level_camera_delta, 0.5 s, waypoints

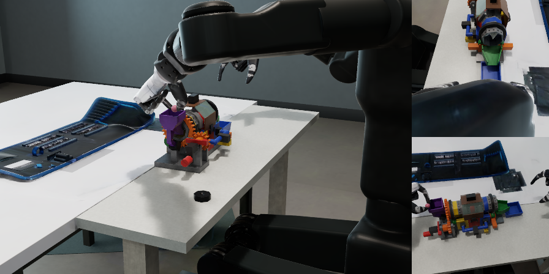R 85 314 1530, -24 77 -60, -93 0 37, 76, tips -34 72 169, -36 163 177, -33 94 115, -52 95 113, -70 99 108. L -71 310 1185, 40 77 50, -78 0 63, 14, tips 4 94 163, 5 134 174, 14 99 111, 32 102 111, 50 107 111. Camera 466, 0 30 95, 100 0 0

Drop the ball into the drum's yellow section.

R499497502500500500505t500500500i500499500 L493500521500501500486i500500500
